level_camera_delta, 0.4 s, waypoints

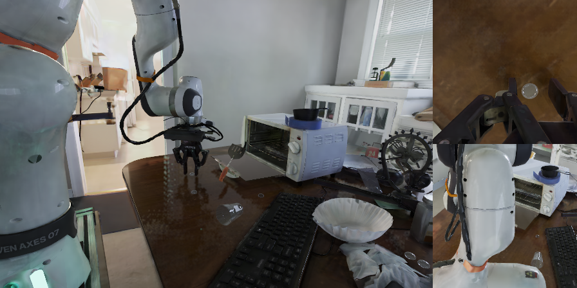R -92 338 811, -1 100 -2, -97 0 25, 41. Camera 354, 0 27 96, 100 -1 0

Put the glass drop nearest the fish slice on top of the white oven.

R502504505502500499499
